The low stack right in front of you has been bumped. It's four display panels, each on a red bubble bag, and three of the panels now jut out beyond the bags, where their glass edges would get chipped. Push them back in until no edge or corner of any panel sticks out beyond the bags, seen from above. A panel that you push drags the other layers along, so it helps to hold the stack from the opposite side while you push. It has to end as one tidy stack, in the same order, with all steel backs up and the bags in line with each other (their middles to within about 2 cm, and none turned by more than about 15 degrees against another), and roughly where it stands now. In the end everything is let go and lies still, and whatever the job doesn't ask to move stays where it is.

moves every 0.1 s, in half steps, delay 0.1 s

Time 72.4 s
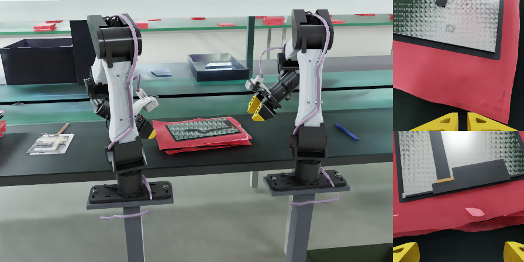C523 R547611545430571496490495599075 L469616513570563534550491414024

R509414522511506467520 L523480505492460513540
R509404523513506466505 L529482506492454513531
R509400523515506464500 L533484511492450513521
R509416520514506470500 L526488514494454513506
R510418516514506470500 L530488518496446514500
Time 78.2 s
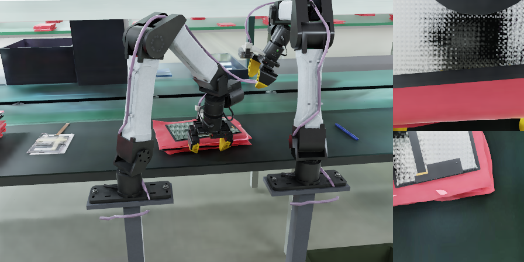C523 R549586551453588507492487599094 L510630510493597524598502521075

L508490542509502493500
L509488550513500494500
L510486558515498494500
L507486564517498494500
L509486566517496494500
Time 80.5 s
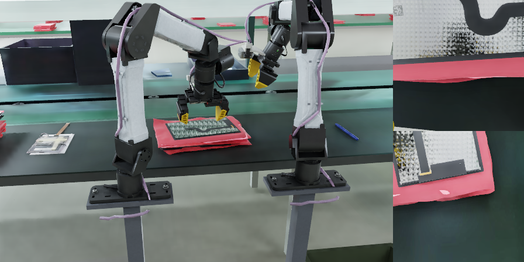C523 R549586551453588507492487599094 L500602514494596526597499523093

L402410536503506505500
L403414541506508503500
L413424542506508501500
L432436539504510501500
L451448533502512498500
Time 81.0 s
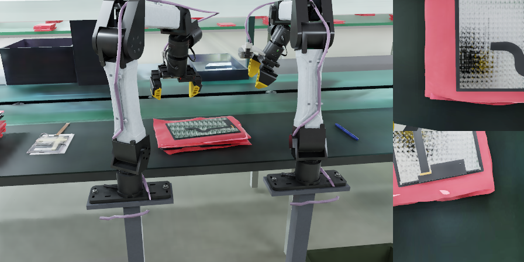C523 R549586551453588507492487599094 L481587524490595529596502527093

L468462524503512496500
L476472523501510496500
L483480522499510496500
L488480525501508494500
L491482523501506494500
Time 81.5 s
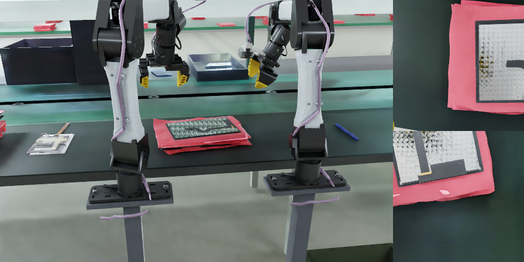C523 R549586551453588507492487599094 L474582527489595530597503525093

L495484520501506494500
L495486520503506494500
L495486520503504492500
L495486520503504492500
L497486520503504492500
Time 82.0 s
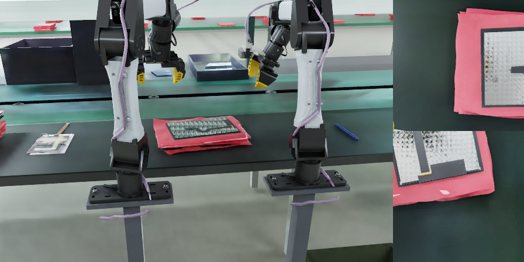C523 R549586551453588507492487599094 L471580530489595530597504524093

L502488516503504492500
L506492513503504492500
L508494511501504492500
L508494511503504492500
L508494511503504492500
L506494511503504492500
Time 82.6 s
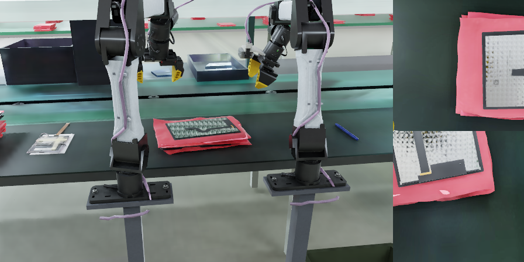C523 R549586551453588507492487599094 L470579530490595530597503524093

L506492511503504494500
L505494511
L505498509
L501500504
hold
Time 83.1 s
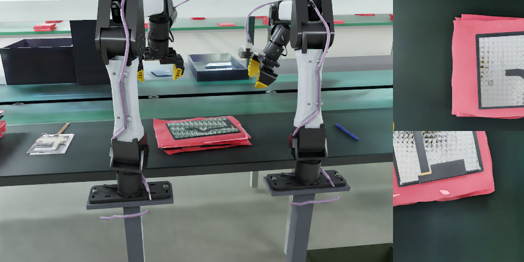C523 R549586551453588507492487599094 L471578532493595531598500522093

hold
hold
hold
hold
hold
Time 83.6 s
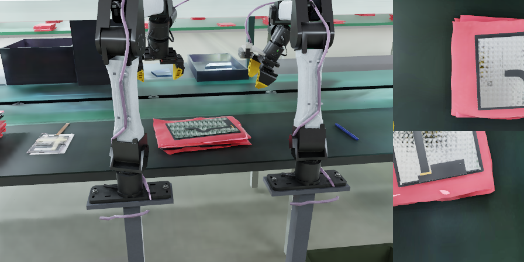C523 R549586551453588507492487599094 L471578532493595531598500522093

hold
hold
hold
hold
hold
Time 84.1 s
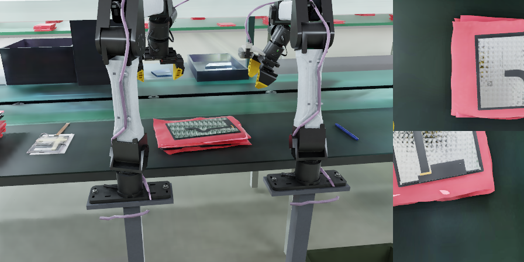C523 R549586551453588507492487599094 L471578532493595531598500522093

hold
hold
hold
hold
hold
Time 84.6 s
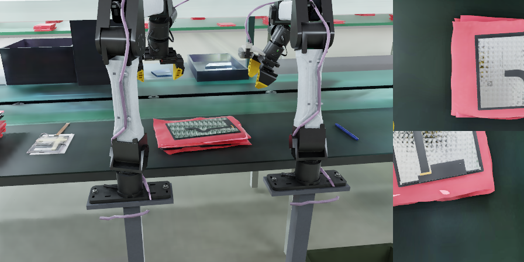C523 R549586551453588507492487599094 L471578532493595531598500522093

done
